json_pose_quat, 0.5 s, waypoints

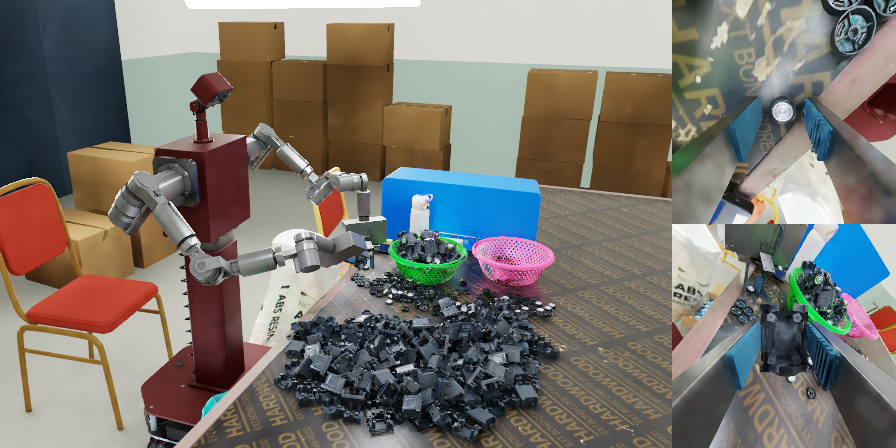R 526 -13 142, 24 84 -48, 86 5 51, 40. L 482 208 16, 5 -2 -100, -83 -56 -3, 38. Camera 1034 -1616 863, -32 88 -34, 94 34 0
{"right": {"position": [0.526, -0.013, 0.142], "rotation": [0.166, -0.497, -0.704, -0.480], "gripper": 0.040}, "left": {"position": [0.482, 0.208, 0.016], "rotation": [0.004, -0.882, 0.471, -0.027], "gripper": 0.038}}

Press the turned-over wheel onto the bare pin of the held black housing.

{"right": {"gripper": 0.000}, "left": {"position": [0.482, 0.208, 0.015], "rotation": [0.004, -0.881, 0.472, -0.028], "gripper": 0.000}}
